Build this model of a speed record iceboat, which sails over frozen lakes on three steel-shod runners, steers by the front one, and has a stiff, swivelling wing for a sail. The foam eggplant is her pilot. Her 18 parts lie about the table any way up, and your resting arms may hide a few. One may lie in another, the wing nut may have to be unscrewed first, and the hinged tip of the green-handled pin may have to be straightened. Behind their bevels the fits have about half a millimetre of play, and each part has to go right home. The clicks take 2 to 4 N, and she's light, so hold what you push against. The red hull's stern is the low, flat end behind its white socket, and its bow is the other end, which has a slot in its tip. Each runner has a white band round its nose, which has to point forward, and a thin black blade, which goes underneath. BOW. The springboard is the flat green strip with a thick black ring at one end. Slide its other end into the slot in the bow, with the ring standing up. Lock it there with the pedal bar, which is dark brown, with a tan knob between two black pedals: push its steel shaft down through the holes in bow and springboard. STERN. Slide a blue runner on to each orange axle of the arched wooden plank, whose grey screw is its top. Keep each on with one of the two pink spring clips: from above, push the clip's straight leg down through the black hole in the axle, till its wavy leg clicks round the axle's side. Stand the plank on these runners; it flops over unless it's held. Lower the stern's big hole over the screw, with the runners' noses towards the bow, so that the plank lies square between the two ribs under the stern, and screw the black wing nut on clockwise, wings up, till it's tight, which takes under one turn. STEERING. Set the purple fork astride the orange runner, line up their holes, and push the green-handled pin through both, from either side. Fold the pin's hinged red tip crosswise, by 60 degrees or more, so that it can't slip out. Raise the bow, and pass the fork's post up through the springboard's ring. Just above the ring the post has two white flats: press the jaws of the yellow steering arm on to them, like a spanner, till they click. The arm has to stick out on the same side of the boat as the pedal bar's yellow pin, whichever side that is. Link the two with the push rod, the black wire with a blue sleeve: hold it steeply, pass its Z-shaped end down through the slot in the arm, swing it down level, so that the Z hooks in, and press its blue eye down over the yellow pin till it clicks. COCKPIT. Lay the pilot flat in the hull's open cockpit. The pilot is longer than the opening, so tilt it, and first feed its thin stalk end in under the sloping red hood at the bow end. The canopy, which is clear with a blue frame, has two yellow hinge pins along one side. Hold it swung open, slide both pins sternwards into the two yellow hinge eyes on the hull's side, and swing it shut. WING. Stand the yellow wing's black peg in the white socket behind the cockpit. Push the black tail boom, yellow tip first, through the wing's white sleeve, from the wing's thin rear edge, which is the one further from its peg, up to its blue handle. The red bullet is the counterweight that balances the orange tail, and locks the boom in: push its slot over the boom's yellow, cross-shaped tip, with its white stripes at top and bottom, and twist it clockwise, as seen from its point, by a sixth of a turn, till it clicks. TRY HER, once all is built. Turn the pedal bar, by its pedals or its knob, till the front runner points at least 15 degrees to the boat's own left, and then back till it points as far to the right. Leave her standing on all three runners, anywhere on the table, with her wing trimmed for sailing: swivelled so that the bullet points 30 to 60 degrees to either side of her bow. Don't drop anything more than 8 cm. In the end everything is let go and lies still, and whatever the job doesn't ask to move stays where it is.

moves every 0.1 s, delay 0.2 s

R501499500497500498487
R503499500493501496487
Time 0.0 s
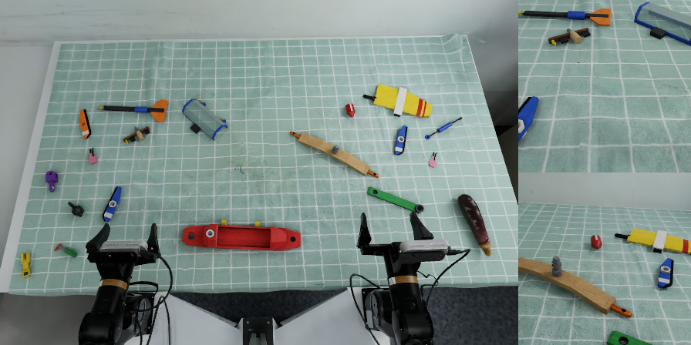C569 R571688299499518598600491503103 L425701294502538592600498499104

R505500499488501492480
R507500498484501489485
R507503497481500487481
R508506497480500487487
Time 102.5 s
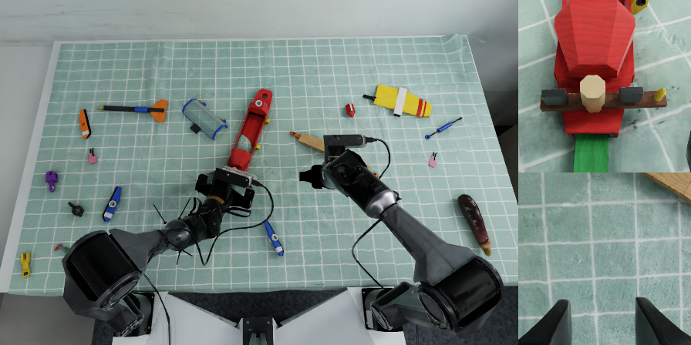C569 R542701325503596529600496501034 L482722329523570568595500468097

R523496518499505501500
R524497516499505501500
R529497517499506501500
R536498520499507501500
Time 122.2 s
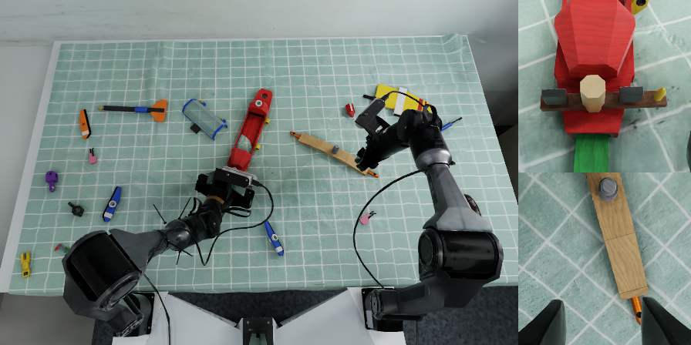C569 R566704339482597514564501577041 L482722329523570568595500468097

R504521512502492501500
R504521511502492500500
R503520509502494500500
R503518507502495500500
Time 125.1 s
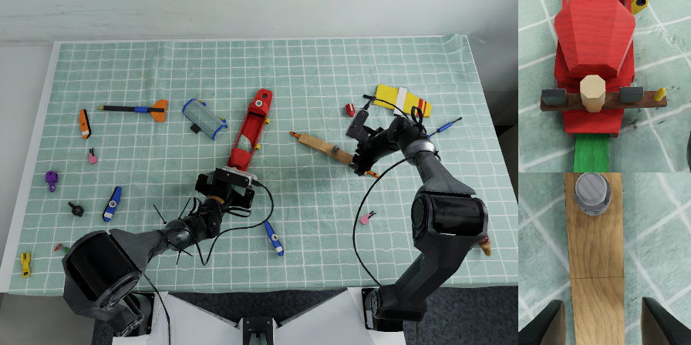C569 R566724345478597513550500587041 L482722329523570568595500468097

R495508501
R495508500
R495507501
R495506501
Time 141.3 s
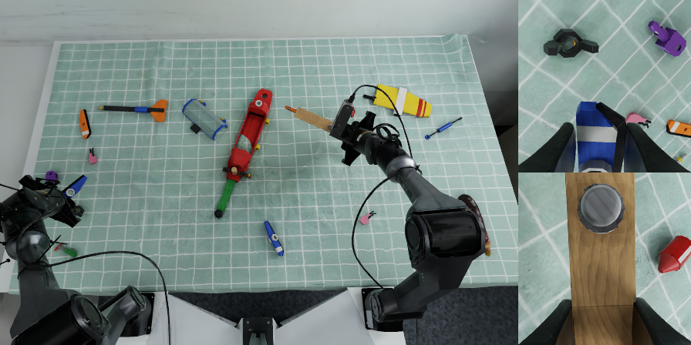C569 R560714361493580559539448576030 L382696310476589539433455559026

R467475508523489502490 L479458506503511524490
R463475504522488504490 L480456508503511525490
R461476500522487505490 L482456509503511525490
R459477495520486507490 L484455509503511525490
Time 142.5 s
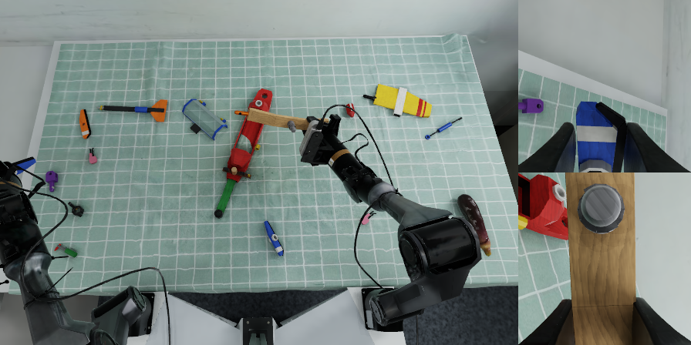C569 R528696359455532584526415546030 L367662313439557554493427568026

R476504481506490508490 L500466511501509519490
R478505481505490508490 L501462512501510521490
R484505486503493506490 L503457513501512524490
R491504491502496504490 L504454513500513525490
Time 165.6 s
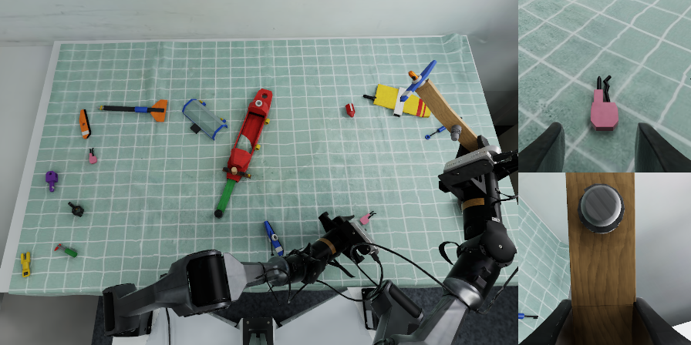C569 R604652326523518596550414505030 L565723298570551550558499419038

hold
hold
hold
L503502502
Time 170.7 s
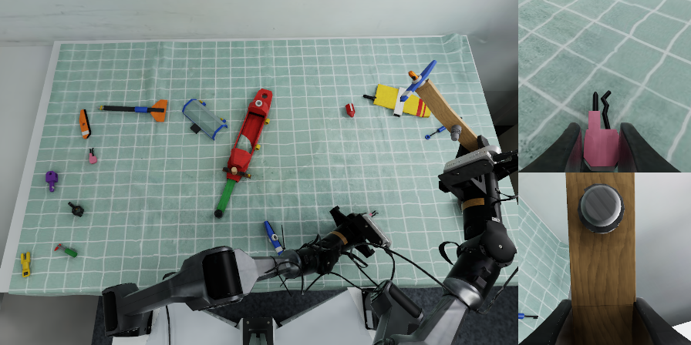C569 R604652326523518596550414505030 L572726303570552549558500418019

L495481514495498495490
L491472520492496493490
L487468524490495492490
L485469524490496493490
L489482515492498496490
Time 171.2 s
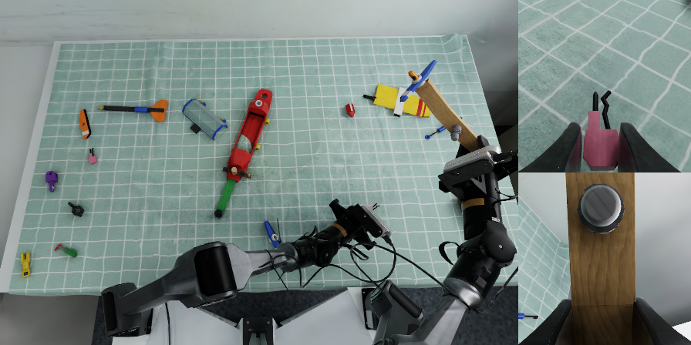C569 R604652326523518596550414505030 L571716309572550549560490421019

L487484514492498496490
L484483516491497496490
L481478518490496495490
L486484514493497496490
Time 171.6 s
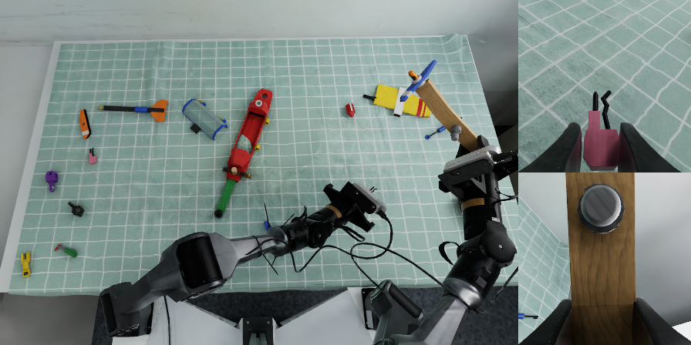C569 R604652326523518596550414505030 L567708315573549547562479425019

R495498505500498500490 L484483514493497496490
R490497509501495500490 L480483515491497496490
R486497512502493500490 L476479516490496496490
R490497510502494499490 L482486512492497497490
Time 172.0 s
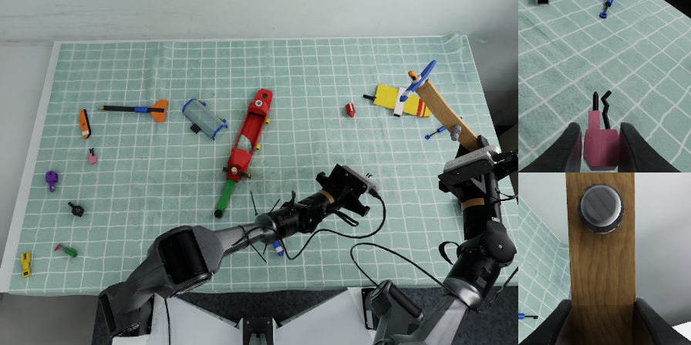C569 R603652326521518596550414505030 L562699320574548546564469430019

R484495515503492500490 L480486513492496497490
R475493520505488501490 L477486514490495497490
R468492525506485501490 L472482515489495496490
R477493519505489501490 L480488511492496497490
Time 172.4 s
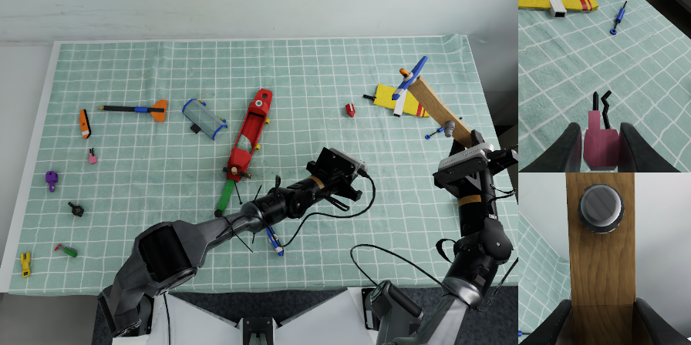C569 R600650329516515598549413505030 L556692325575548546565462434019

R475491519506489501490 L478488511491495497490
R471489521508487502490 L474488511490495498490
R465487524509485503490 L468486511489494498490
R474488518507489502490 L476490509492495499490
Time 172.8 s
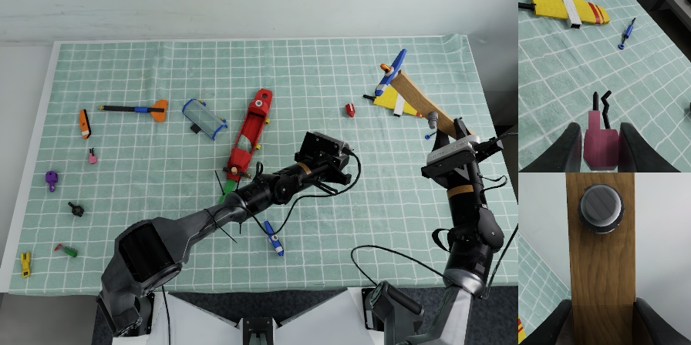C569 R592650335505510599551414507030 L549685330575548546566452442019

R471487518508490502490 L474491509493495499490
R466486520510489503490 L471491509491494498490
R460486523511487504490 L466489509490493498490
R471488517509490503490 L474493508492494498490
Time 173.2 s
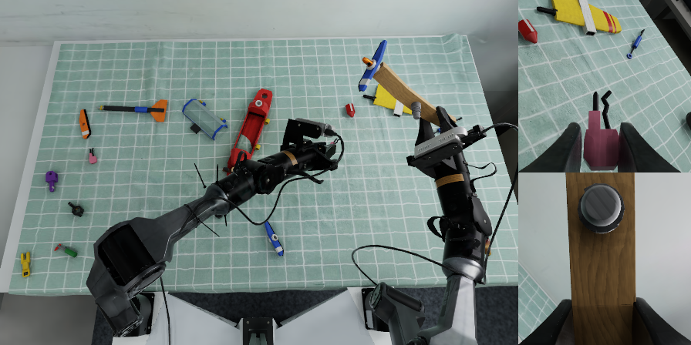C569 R582648342492502600554416507030 L539679334573550546568445451019

R471489516508492504490 L473494507492494499490
R466489518509493505490 L469494506492494499490
R459489521510492506490 L464493506490492499490
R469489516509494504490 L472495506492494500490
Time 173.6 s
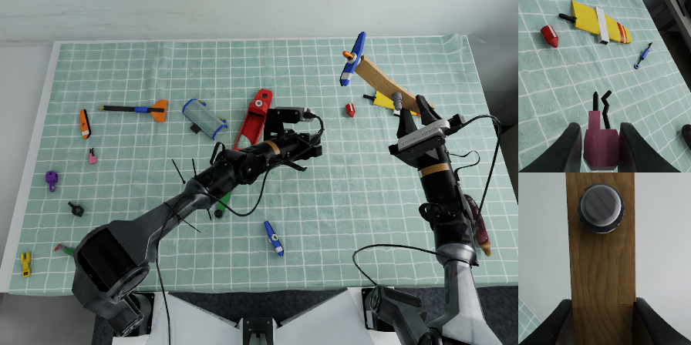C569 R573647347484496599557418506030 L530674337572551548569439461019

R470494515507496505490 L471496505492493499490
R466498516506497505490 L466496504491492500490
R460501519506498506490 L461494504490490499490
R472498513506499503490 L471497504493492500490
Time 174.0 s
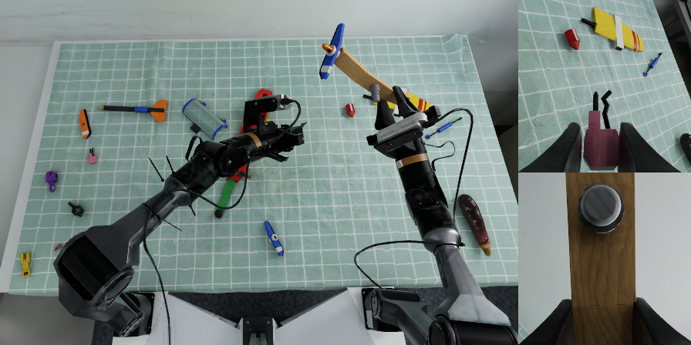C569 R562647352479490597562422505030 L520670339569554549571435472019

R474502510504501502490 L471499503493492500490
R472507510502502502490 L467500502492491500490
R465513511500503502490 L461499501490490500490
R474508508 L470500501492492500490
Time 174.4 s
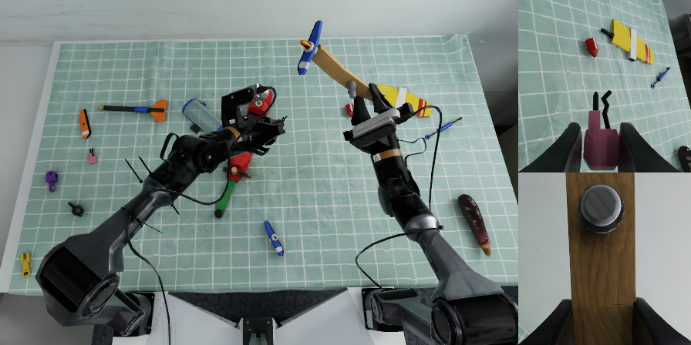C569 R552651356479488597565425505030 L509666340565556551572432483019

R476511505500503500490 L470501500492491500490
R474514503499503499490 L468502499492490500490
R469520502497504499490 L463502499491488500490
R477513502498503498490 L471503500493491500490
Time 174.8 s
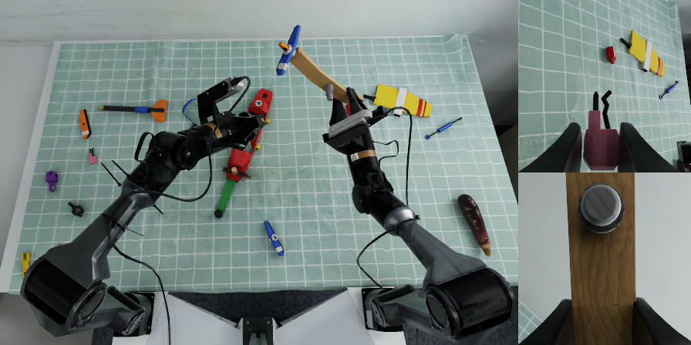C569 R542659358482494598566425507030 L497663341560560554572430498019

R478514499498503497490 L471503499493491500490
R476517496497503496490 L469504498492490500490
R472522494496504496490 L464504498491488500490
R479516496498503497490 L472504499493490500490
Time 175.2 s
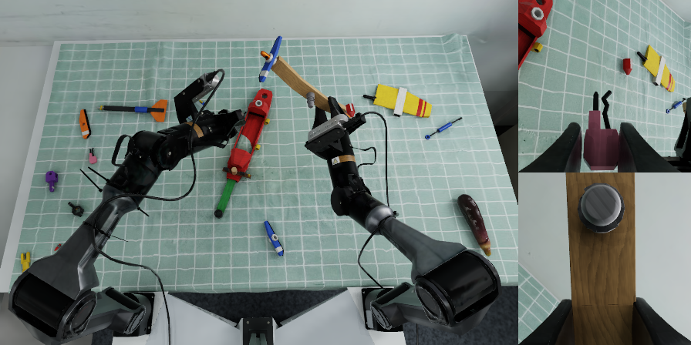C569 R534668356485502599565424511030 L487662341554563556570430511019

R480516494498503496490 L475506500494491500490
R478517491497502495490 L475507500494491500490
R474522488495502494490 L473508500493490500490
R480515492497502495490 L479507501494492500490
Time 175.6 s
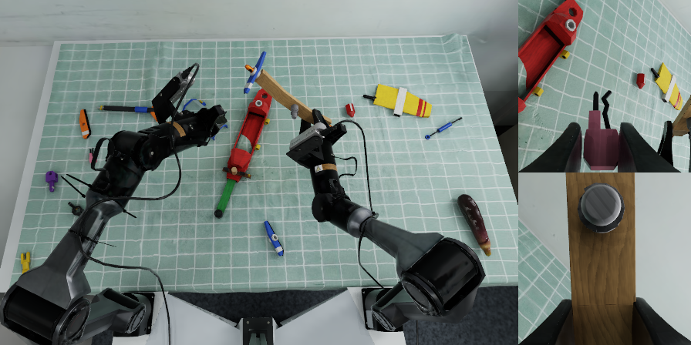C569 R527677353489511599562423515030 L478661341548566558568430523019

R480515490497502496490 L488508503496495500490
R479517486496502496490 L494509506498497501490
R476521482495501495490 L496510508
R481515487497501496490 L497509507
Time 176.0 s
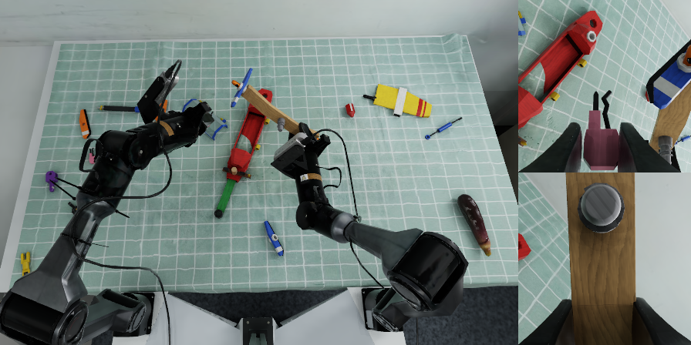C569 R521685349491520598559422521030 L473661341545567559565431530019

R481511488498500498490 L498509506
R480508488499500501490 L500509506
R480506488500500501490 L500509505
R481505489500500501490 L500509505
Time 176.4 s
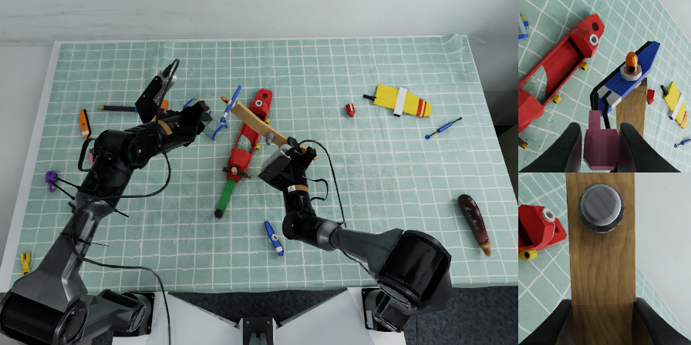C569 R516692343492527596557422526030 L472661341544568559565431531019

R485503492501500501490 L500508505
R487501494501500501490 L500507504
R491498497 L500505502
R490496499502499502490 L500503501
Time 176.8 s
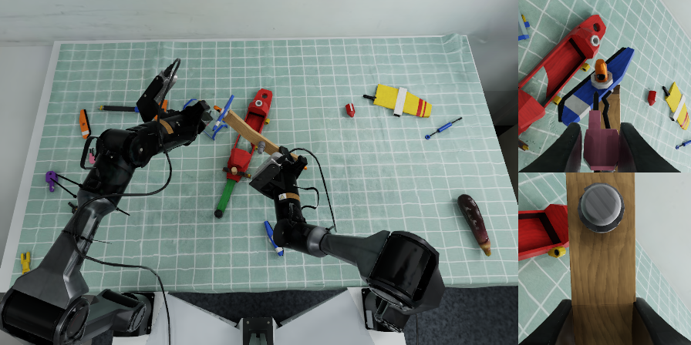C569 R511696339492531595558424530030 L472663343544568559565431531019

R489495499503499504490
R488495498503499505490
R486496498503499505490
R486495498503499505490
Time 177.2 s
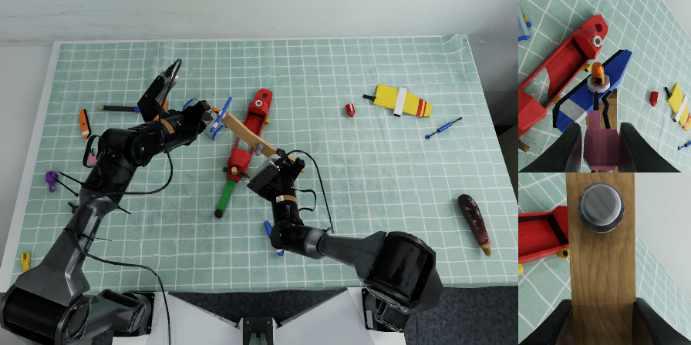C569 R509697338491531595561426530030 L472663343544568559565431531019

R489494499503499504490
R493494500503499502490
R495494501503499501490
R495494501503499500490
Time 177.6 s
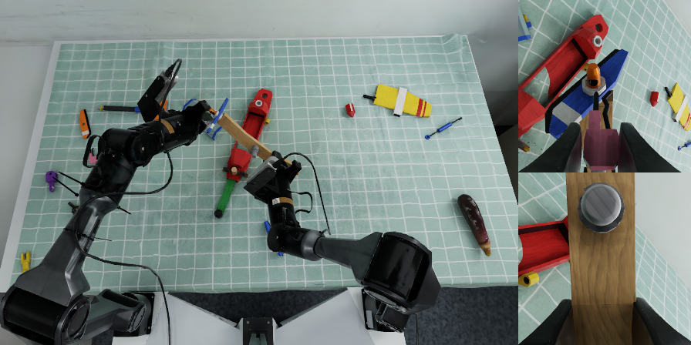C569 R507697337489531594563429531030 L472664343544568559565431531019

R495494501503499500490
R495494501503499500490
R496494501503500500490
R497496501
R497497501
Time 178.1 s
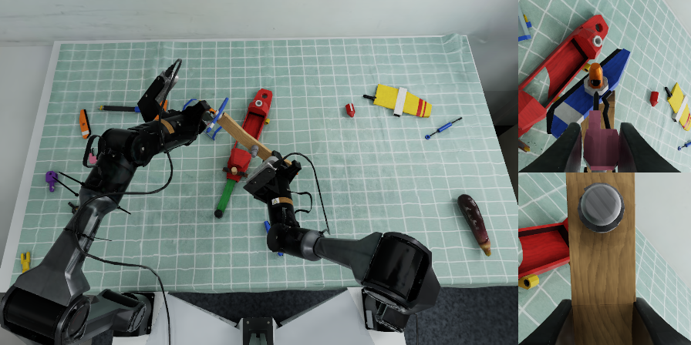C569 R506696337489531595564429530030 L472664343544568559565431531019

hold
hold
hold
hold
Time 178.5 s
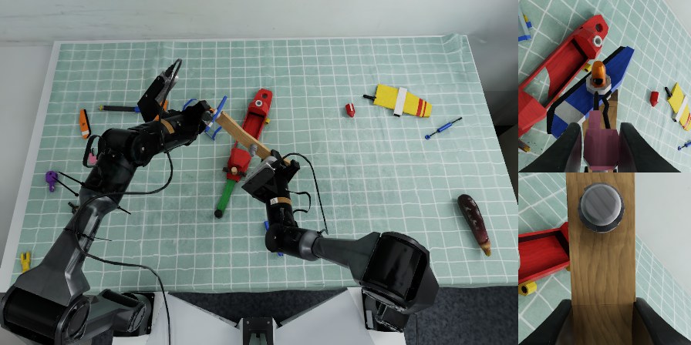C569 R506695337489529595564429529030 L472664343543568559565431531019

hold
L501501502
L502502505499500500490
L502502505
L502499503
L502495502
L501494501
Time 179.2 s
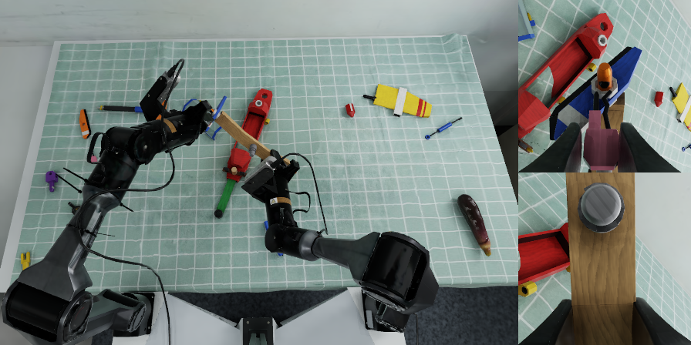C569 R505695337489529595564429529030 L472666344543570557566432533019

L501494501
L501494501
L501495501
L500497500
hold
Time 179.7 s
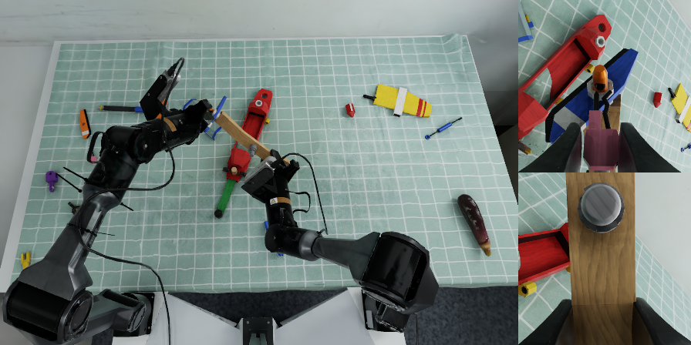C569 R505695337489529595564429529030 L472665344543569558566432532019

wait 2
L500501500500500499505
L500501501
L500502503
L500503505
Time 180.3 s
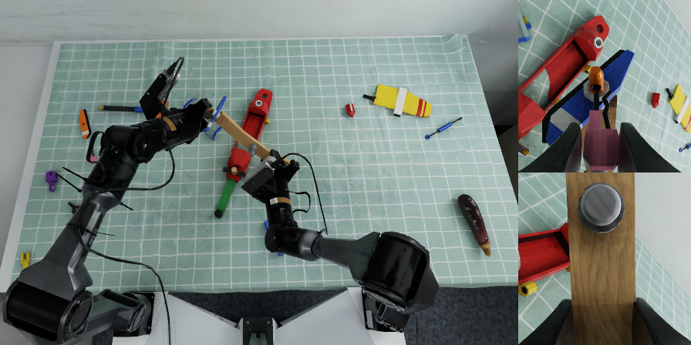C569 R505695337489529595564429529030 L472664344543569558565432532019

L501504507
L501504508
L501501506
L500500505
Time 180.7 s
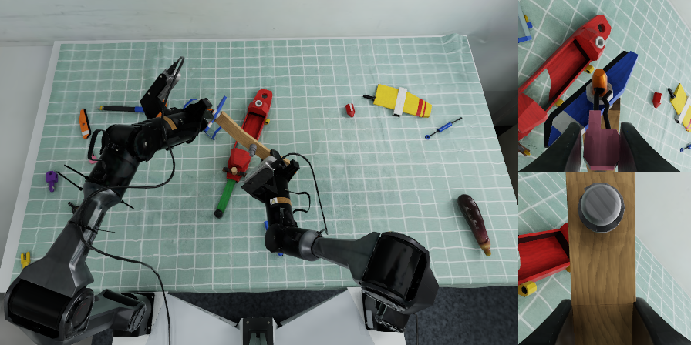C569 R505695337489529595564428529030 L472666345543569557566432533019

L500500503
L500499503
L500499503
L500499503
